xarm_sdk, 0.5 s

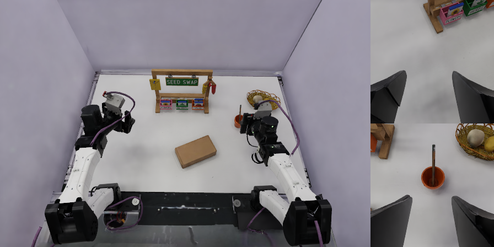R 329 -280 162, 90 6 -43, 7 -100 0, 58. L 320 268 200, 82 -37 -43, -41 -91 0, 71. Camera -149 10 974, 50 0 -87, 1 -100 1
right.set_servo_cartesian([328.8, -280.1, 162.0, -179.6, -64.4, 3.5])
right.set_gripper_position(539)
left.set_servo_cartesian([320.3, 268.3, 199.8, 179.9, -64.7, -24.0])
left.set_gripper_position(667)

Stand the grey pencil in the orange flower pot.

finish()
